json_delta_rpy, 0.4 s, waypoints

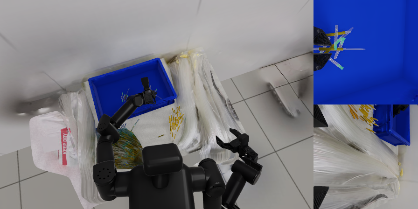R 274 -428 148, 76 35 -55, 40 -92 -2, 103. L 630 17 34, 49 -11 -87, 12 -97 19, 14. Camera 16 19 1297, 38 -3 -92, -5 -100 1

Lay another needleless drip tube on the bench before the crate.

{"left": {"position": {"x": 0.4, "y": 0.1, "z": -1.1}, "grip": 0.00}}
